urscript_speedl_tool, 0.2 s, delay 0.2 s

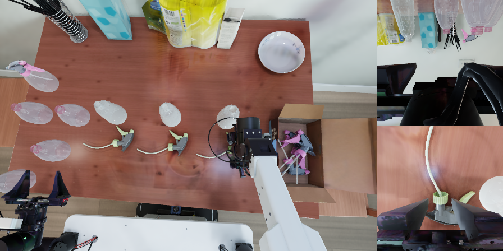R 120 681 36, -8 100 5, -8 -6 100, 43. L -458 530 -40, 3 3 100, -100 -3 3, 88. Camera 713, -6 98 19, 100 6 0

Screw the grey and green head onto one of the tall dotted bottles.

speedl(in_tool([-0.001, -0.002, 0.018, 0.00, 0.00, 0.00]), a=5) # right
rq_move(134) # right
speedl(in_tool([0.000, 0.000, 0.000, 0.00, 0.00, 0.00]), a=5) # left
rq_move(0) # left
